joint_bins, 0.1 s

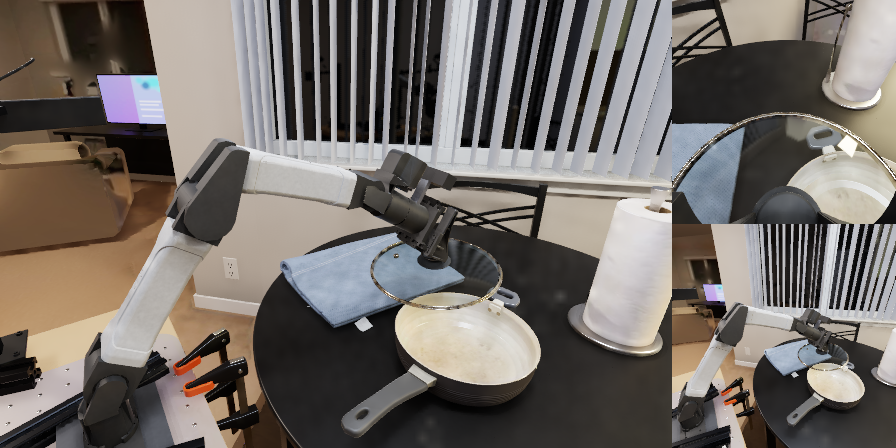R joints -4 126 108 -14 0 1, 610 -47 198, 85 -7 -53, -9 -100 -1, 48. Camera 53 -509 563, 52 76 -40, 83 -56 -1

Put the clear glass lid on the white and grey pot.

123 130 128 129 128 128 19
